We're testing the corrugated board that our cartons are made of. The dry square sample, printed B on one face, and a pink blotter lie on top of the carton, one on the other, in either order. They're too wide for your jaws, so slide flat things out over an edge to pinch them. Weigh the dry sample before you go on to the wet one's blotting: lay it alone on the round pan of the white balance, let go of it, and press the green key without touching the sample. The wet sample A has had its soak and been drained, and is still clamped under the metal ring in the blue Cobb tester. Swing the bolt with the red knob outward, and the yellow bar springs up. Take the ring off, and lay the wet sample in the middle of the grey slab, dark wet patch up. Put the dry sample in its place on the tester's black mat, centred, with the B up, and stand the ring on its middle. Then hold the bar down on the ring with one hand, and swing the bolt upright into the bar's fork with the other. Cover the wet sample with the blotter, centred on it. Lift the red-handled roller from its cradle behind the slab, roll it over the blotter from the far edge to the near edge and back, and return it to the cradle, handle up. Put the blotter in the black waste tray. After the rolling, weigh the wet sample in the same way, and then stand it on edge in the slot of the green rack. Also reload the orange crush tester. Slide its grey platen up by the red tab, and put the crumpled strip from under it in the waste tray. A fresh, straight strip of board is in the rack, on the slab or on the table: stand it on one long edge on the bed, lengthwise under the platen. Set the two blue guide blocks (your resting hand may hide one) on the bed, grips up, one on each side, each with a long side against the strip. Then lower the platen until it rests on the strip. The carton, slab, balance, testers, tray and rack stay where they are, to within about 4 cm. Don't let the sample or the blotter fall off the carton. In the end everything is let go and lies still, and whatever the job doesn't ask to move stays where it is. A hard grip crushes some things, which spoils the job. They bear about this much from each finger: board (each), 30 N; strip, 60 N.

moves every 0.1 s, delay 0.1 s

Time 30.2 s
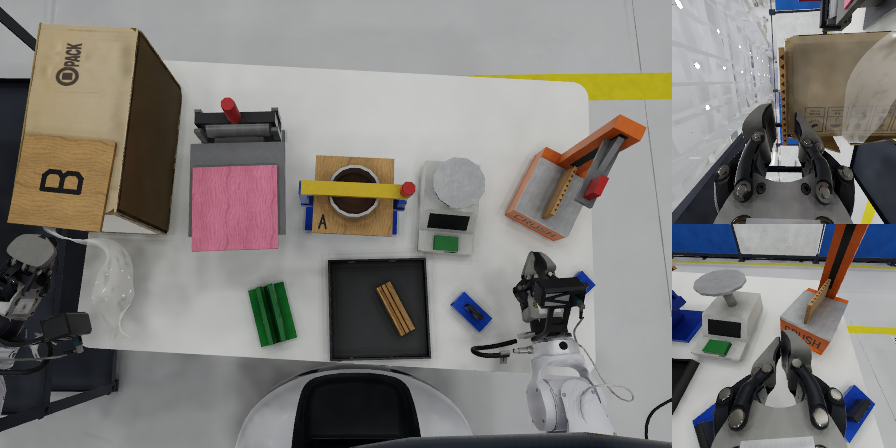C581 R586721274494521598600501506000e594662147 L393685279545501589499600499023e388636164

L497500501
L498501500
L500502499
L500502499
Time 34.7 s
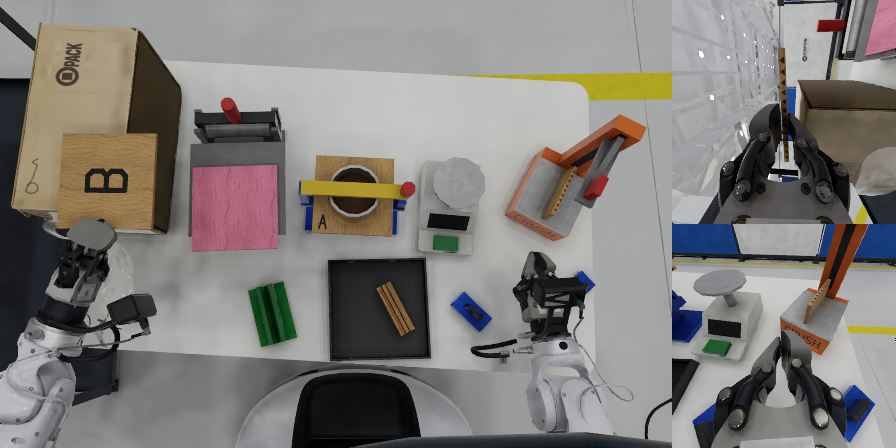C581 R586721274494521598600501506000e594662147 L418678284538495592503600504007e392639157

L527500499501498497500
L527499499501498497500
L531499500502497498500
L539499499502497496500
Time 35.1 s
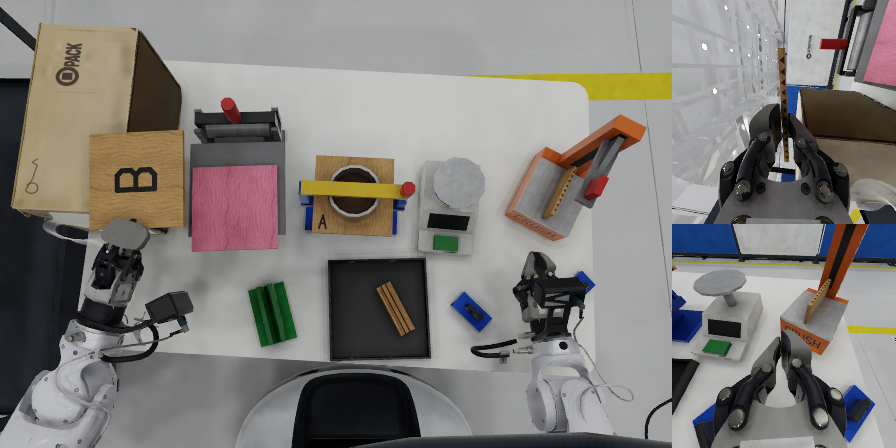C581 R586721274494521598600501506000e594662147 L430678284534491594506600507007e396645155

L526498499502498497500
L527499499501499498500
L531500500501498498500
L539499499502499497500
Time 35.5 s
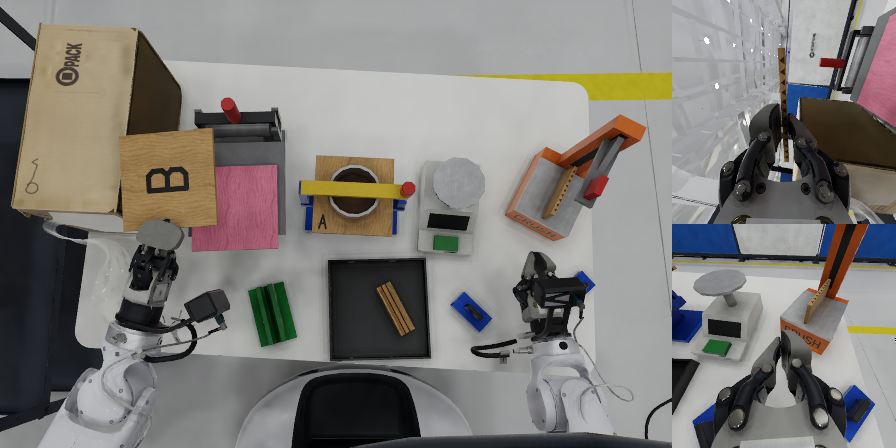C581 R586721274494521598600501506000e594662147 L442678284530488595509599509007e403651155

L526499499
L526500499
L531500499
L539500498
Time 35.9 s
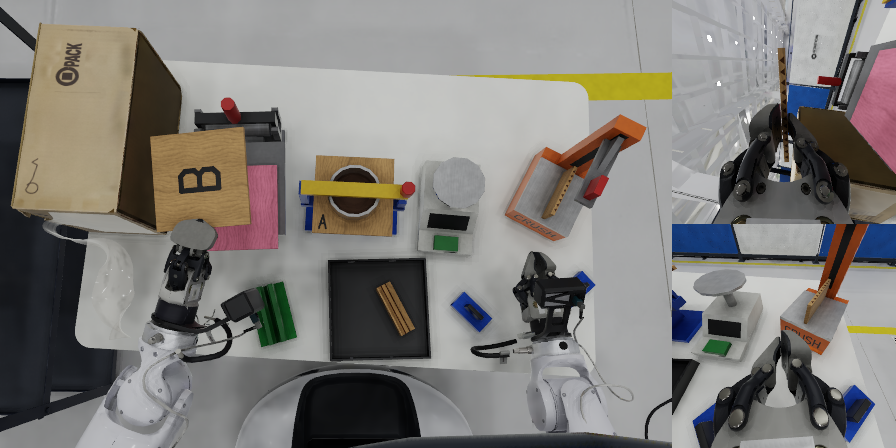C581 R586721274494521598600501506000e594662147 L454678284529487595510599511007e409656155

L526499499
L526500499500501500500
L532500499500502502500
L539501498499503501500e508507510
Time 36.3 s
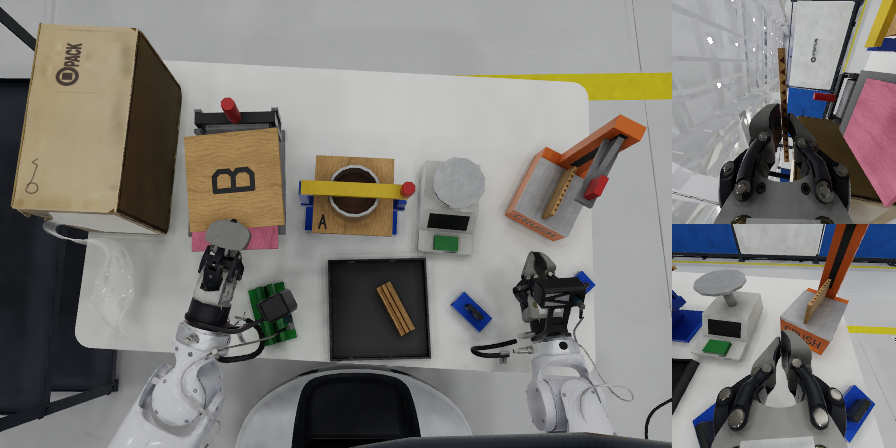C581 R586721274494521598600501506000e594662147 L466678284530487594509599511007e415660156

L526500499e501503510
L527500498499503502500
L532502497499504504500
L539500497499505503500
